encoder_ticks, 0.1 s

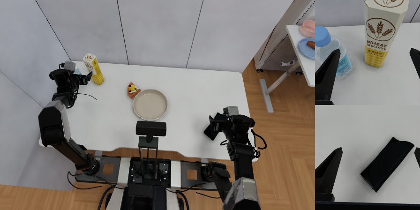R joints -8 54 -46 27 11 -7, 215 -326 187, 81 6 -58, 8 -100 0, 96. L joints 17 94 -56 -18 -20 6, 435 394 187, 93 -7 -37, -7 -100 0, 96. Camera -147 -25 952, 47 1 -88, 5 -100 2
1957,2663,1521,2354,2176,1965,96,2239,3121,1410,1842,1823,2116,96

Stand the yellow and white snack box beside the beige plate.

1957,2663,1521,2354,2176,1965,97,2150,3190,1354,1817,1959,2064,97
